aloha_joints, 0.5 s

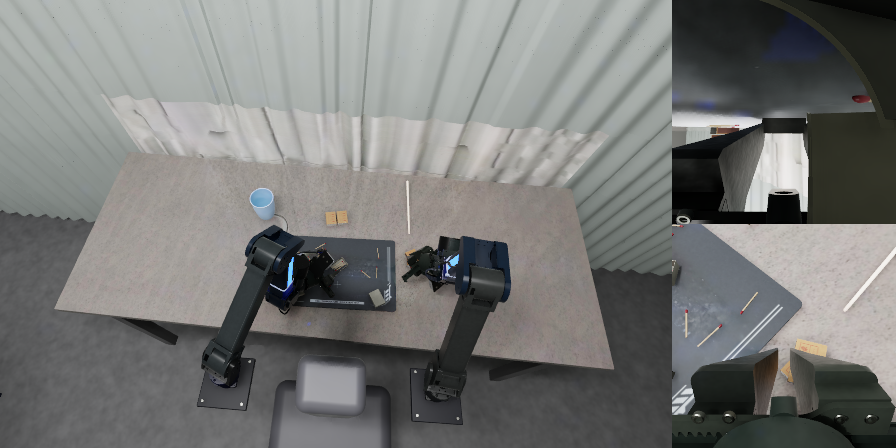R joints -7 119 43 18 -28 138, 386 -222 76, 50 41 -76, 66 -75 3, 10. L joints -24 148 43 73 21 15, 354 21 16, 54 -65 -53, 77 64 0, 32. Camera -100 -21 1161, 48 3 -88, 6 -100 0
[-0.424, 2.584, 0.747, 1.273, 0.358, 0.260, 0.38, -0.123, 2.075, 0.753, 0.310, -0.480, 2.416, 0.12]

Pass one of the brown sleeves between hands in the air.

[-0.424, 2.584, 0.747, 1.273, 0.358, 0.260, 0.26, -0.165, 2.121, 0.699, 0.477, -0.442, 2.559, 0.13]
